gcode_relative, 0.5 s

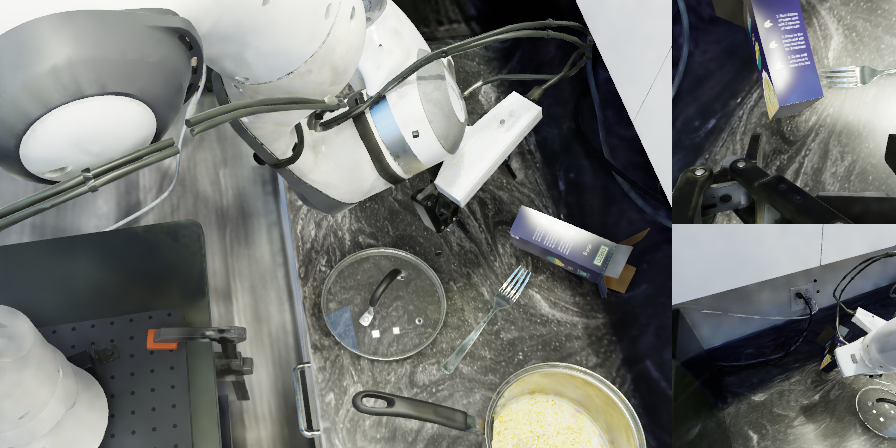R 572 164 125, 49 -16 -85, -77 -54 -35, 88. Camera 286 -337 943, 9 52 -85, 98 -18 0

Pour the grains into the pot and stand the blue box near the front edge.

G91 G1 X13.3 Y6.9 Z-6.5 A9.6 B8.5 C11.9 S87.8
